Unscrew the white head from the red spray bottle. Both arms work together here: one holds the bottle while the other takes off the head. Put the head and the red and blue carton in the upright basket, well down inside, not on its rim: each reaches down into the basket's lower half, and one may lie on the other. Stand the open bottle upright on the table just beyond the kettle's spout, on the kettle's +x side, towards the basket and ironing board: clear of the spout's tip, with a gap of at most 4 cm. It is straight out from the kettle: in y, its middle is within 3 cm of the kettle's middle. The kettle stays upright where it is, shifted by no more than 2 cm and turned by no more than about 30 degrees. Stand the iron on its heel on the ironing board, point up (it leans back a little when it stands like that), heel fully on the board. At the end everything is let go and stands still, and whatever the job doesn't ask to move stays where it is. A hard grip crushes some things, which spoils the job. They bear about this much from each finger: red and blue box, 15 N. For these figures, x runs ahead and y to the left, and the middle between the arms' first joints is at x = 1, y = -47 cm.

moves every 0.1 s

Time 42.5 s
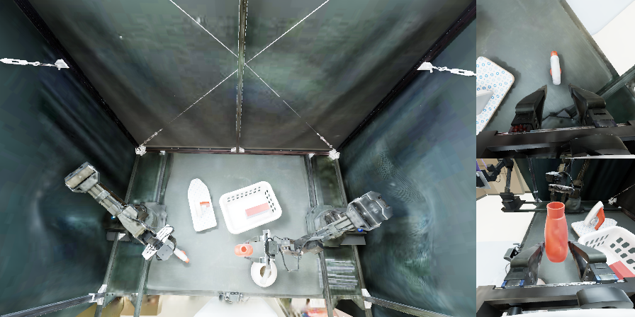C564 R517748261404528498497499600049 L432769260536589474442500419046

R558501528499510504490 L498504501
R553508525499509504490 L498504501
R543517519500507503490 L498504501
R536523514500505503490 L499505501
R527531507500503503490 L498505502
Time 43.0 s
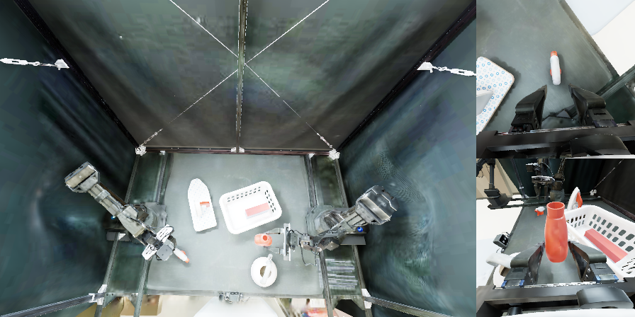C564 R538758271404528509510501599049 L432769260537589473442500419046

R520538502501501503490 L498505502
R514535498502499503490 L499504501
R511530497502498503490 L499505501
R507520495502497502490 L499505501
R505511495502497502490 L499504502
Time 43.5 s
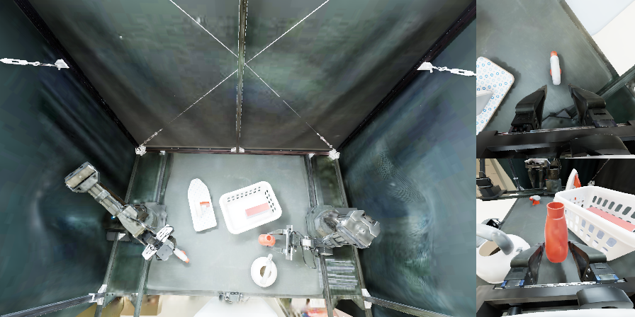C564 R543773272405528511512501599049 L432769260537589473442500419046

R503504496501498502490 L499504502
R501499496500498503490 L498505501
R500497496500498503490 L498505501
R501496497 L498504501
R501495496 L498505502
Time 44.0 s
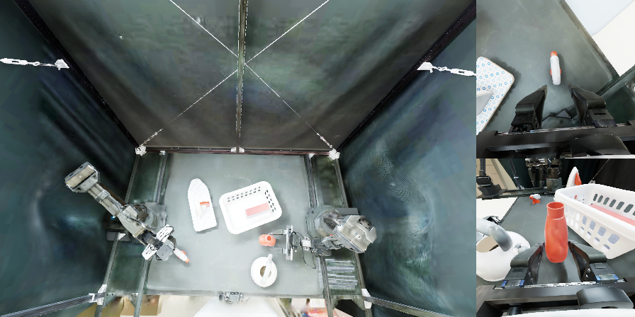C564 R544775272404527511512501599049 L432769260537589473442500419046

R500495497 L498505502
R500495496 L498505502
R500495497 L498505502
R500495497 L498505502
R500495497 L499504501
R500495497 L500502500
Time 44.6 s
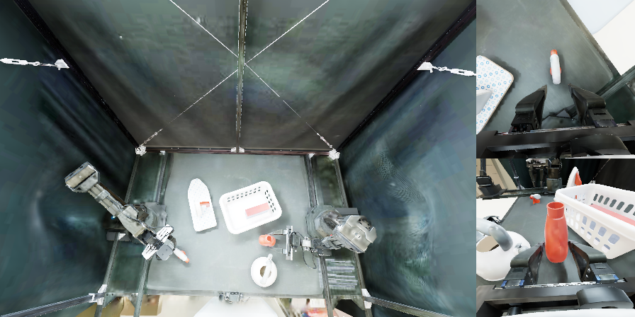C564 R544775272404527511511501599049 L432770260536589474442500419046

R500495497
R501496497
R500496497
R500496497
R500497497
R500497497
R500497497
R500497497
R500497497
R501498498
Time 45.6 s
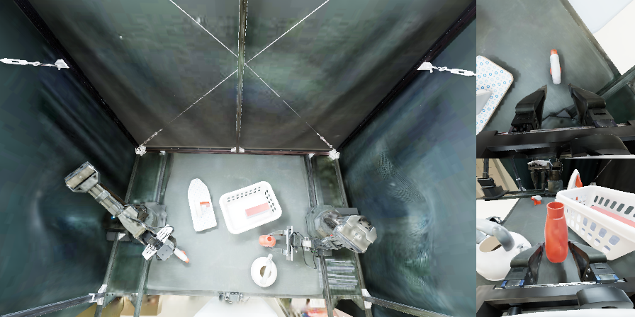C564 R544774271404526510510501599049 L432770260536590474441500419046

hold
hold
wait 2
R500503499 L502502499502500503500
R499506498 L504503498504499506500
R498514497 L511505494509498513500
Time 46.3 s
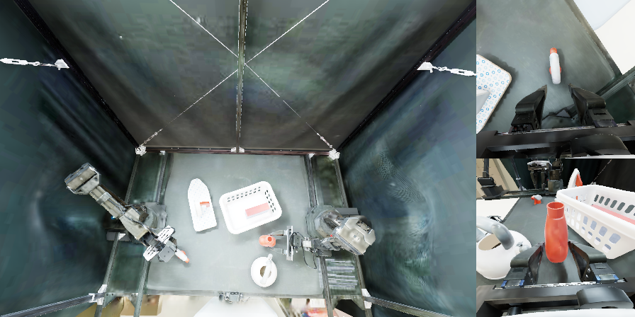C564 R544776271404526510510500599049 L432772259531593478442500419046

R497519495 L517507492513497518500
R496518494 L519510491514496520500
R496516494 L519511490514496520500
R497511495 L515514492510497516500
R498507497 L511517495507498511500
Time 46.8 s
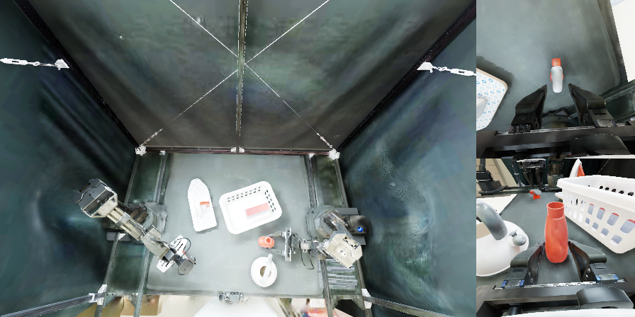C564 R544782270404525510510500599049 L438778256504600498445500416046

R498504497 L508517497503499505500
R498504497 L505517499
R498504497499500499514 L505512499
R499504497499500498513 L503508500
R499504497499500499510 L501504502
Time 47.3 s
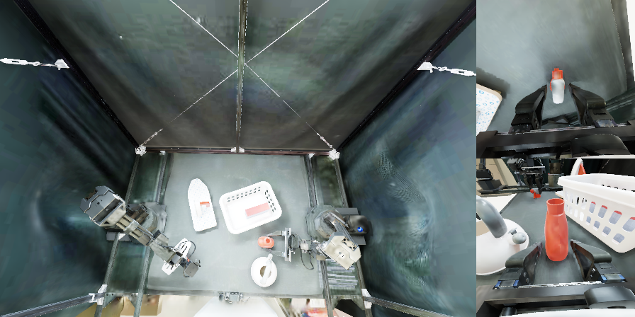C564 R544784270404526510510500599060 L440785254501600500446500416046

R498500498 L499502503
R500499498 L499500504500499500460
R503498498 L498500504500499501460
R510495497 L499500504500500501468
R516493498 L498500504500500501478
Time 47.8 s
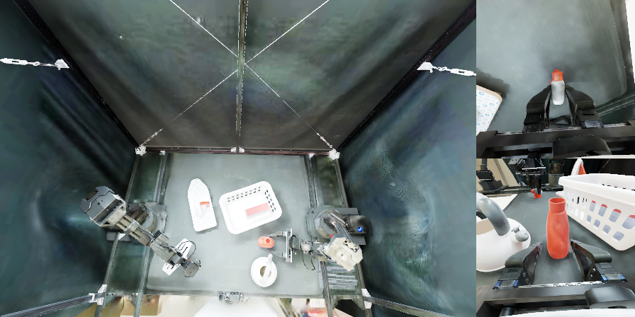C564 R546783269404526509510500600060 L441785254502600499446500416022

R518487499 L498500504500499501478
R517482500 L498500504500500501478
R512474503 L498497504
R508469503 L498494504
R504466504 L499486504501498501490
